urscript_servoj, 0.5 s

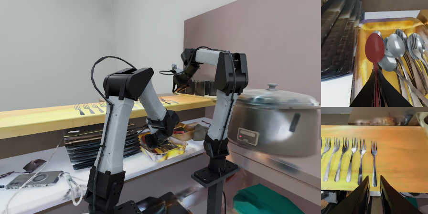R joints -15 77 88 -58 -12 -13, 345 -286 306, 70 3 -72, 4 -100 0, 25. L joints -63 109 59 -9 -42 -48, 287 -84 47, 77 -4 -64, -5 -100 0, 7. Camera -401 311 400, 82 -54 -20, -55 -83 0
servoj([-0.2566, 1.3353, 1.5326, -1.0208, -0.2125, -0.2193]) # right
rq_move(190) # right
servoj([-1.0949, 1.9013, 1.0253, -0.1581, -0.7295, -0.8381]) # left
rq_move(238) # left

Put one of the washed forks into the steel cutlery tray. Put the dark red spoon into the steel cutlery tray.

servoj([-0.2461, 1.3505, 1.5162, -0.9940, -0.2028, -0.2104]) # right
rq_move(191) # right
servoj([-1.0935, 1.9029, 1.0232, -0.1577, -0.7395, -0.8381]) # left
rq_move(191) # left
